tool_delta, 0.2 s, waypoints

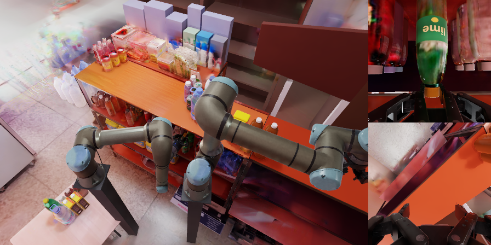R 663 787 406, 38 91 18, -26 -9 96, 88. L 8 1298 940, 49 17 85, -87 0 50, 29. Camera 1541, 0 77 63, 100 0 0

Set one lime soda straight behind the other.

R500500500500500500500 L507496507500500500471
